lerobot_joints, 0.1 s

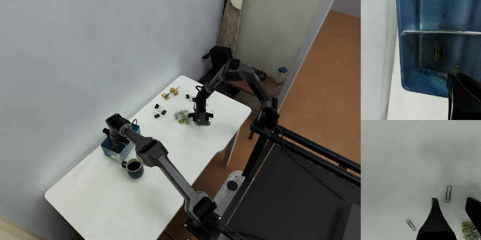R joints 17 134 -64 2 27 -111, 323 -200 34, -3 -2 -100, 82 57 -3, 42. L joints -7 155 -140 2 64 69, 570 229 120, 23 -2 -97, -95 -22 -22, 5. Camera -98 575 1120, 38 -51 -77, -80 -60 0
{"right_j1.pos": 16.9, "right_j2.pos": 134.2, "right_j3.pos": -64.3, "right_j4.pos": 2.3, "right_j5.pos": 27.1, "right_j6.pos": -110.9, "right_grip.pos": 42, "left_j1.pos": -6.7, "left_j2.pos": 154.7, "left_j3.pos": -140.0, "left_j4.pos": 2.1, "left_j5.pos": 64.2, "left_j6.pos": 68.6, "left_grip.pos": 5}

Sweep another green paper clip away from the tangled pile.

{"right_j1.pos": 16.9, "right_j2.pos": 134.2, "right_j3.pos": -64.3, "right_j4.pos": 2.3, "right_j5.pos": 27.1, "right_j6.pos": -110.8, "right_grip.pos": 42, "left_j1.pos": -6.3, "left_j2.pos": 155.0, "left_j3.pos": -140.8, "left_j4.pos": 1.5, "left_j5.pos": 62.2, "left_j6.pos": 69.7, "left_grip.pos": 0}
